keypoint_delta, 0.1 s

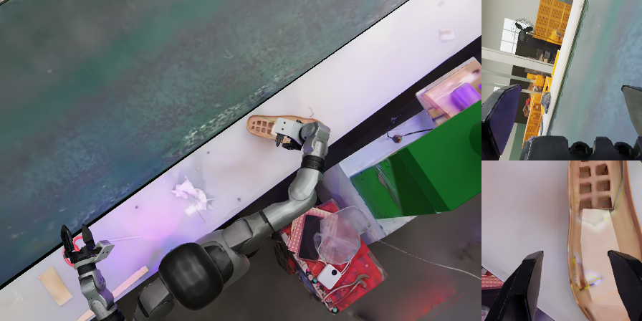R 143 1379 290, -41 91 11, 29 1 96, 51. L -468 1289 8, -37 11 92, 29 96 1, 81. Camera 1468, 0 99 15, 100 0 0

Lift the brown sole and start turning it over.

R499508499504500514498500489 L500500500
